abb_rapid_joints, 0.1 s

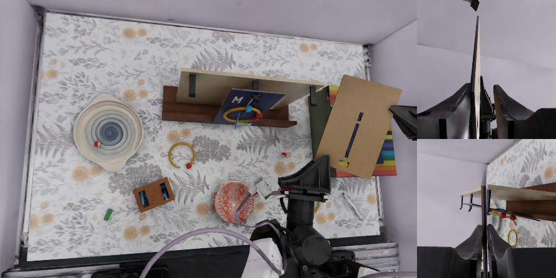R joints -19 94 73 4 -57 57, 444 -291 296, 76 62 -16, 8 -34 -94, 4. L joints -67 122 69 67 -63 -98, 332 -133 238, 99 -6 12, -9 36 93, 22. Camera 315 218 702, 12 -19 -97, -1 -98 19
T_ROB_R: MoveAbsJ [-19.5,94.2,72.5,3.7,-57.2,57.1], vmax, fine, tool0;
T_ROB_R: g_MoveTo 3.9;
T_ROB_L: MoveAbsJ [-67.5,122.1,69.3,67.0,-63.0,-98.2], vmax, fine, tool0;
T_ROB_L: g_MoveTo 22.0;

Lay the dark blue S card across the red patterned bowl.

T_ROB_R: MoveAbsJ [-19.5,94.2,72.5,3.6,-57.2,57.2], vmax, fine, tool0;
T_ROB_R: g_MoveTo 0.0;
T_ROB_L: MoveAbsJ [-67.2,123.9,70.9,65.5,-62.2,-99.0], vmax, fine, tool0;
T_ROB_L: g_MoveTo 0.0;
